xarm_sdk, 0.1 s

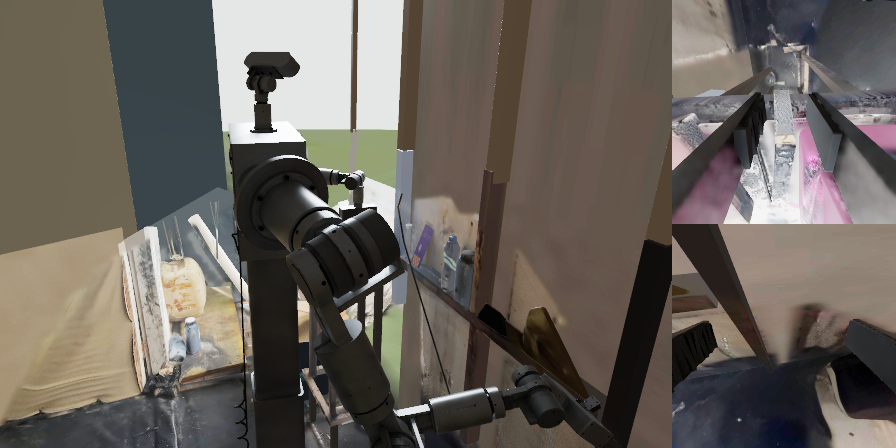R 722 -502 -12, 77 1 -64, 1 -100 0, 96. L 450 703 23, 0 0 -100, -100 -9 0, 30. Base. Head 38 40. Camera -96 -1251 846, 21 92 -34, 97 -22 0
right.set_servo_cartesian([721.7, -502.0, -11.9, 179.9, -49.9, 0.8])
right.set_gripper_position(848)
left.set_servo_cartesian([449.7, 703.0, 22.8, 179.8, 0.1, -84.7])
left.set_gripper_position(263)
base.move(0.0, 0.0, 0.0)
head.move(37.9, 39.9)

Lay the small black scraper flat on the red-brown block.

right.set_servo_cartesian([721.7, -502.0, -12.2, 180.0, -49.9, 0.8])
left.set_servo_cartesian([449.5, 702.6, 16.0, 179.8, 0.1, -84.7])
left.set_gripper_position(0)
head.move(37.8, 39.9)
